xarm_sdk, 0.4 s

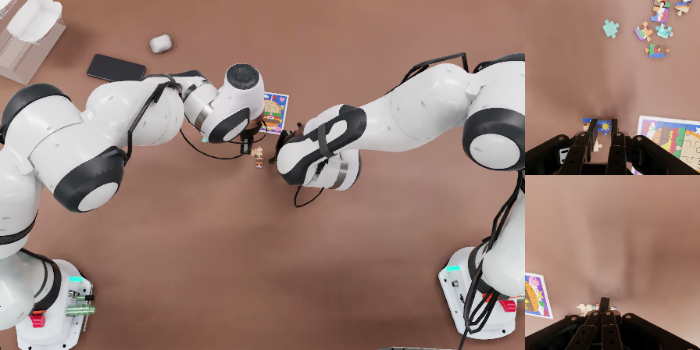R 319 -32 31, 10 42 -90, -99 1 -10, 0. L 380 35 17, 1 0 -100, 100 -9 1, 17. Camera -187 17 1302, 34 -1 -94, -3 -100 0
right.set_servo_cartesian([318.6, -32.1, 30.6, -173.5, 24.8, -87.7])
right.set_gripper_position(0)
left.set_servo_cartesian([380.1, 35.0, 16.7, 179.6, 0.0, 84.7])
left.set_gripper_position(170)

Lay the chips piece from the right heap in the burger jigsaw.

right.set_servo_cartesian([318.5, -32.1, 30.3, -173.5, 24.9, -87.7])
left.set_servo_cartesian([380.2, 34.7, 17.0, 179.8, -0.3, 84.2])
left.set_gripper_position(236)
